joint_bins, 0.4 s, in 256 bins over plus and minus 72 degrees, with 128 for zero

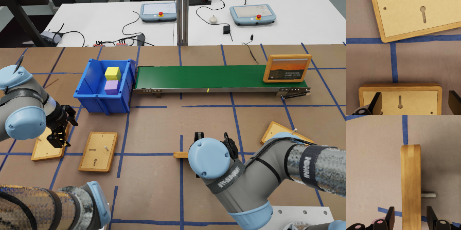R joints 131 -94 143 -157 -106 130, 270 -63 102, 37 0 -93, -93 0 -37, 45. L joints -61 -79 -140 -50 90 -59, 348 413 100, 0 0 -100, 100 -2 0, 87. Camera 3 -7 746, 56 4 -83, 2 -100 -4

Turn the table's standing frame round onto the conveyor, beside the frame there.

128 128 128 128 128 128 16 128 128 128 128 128 128 255
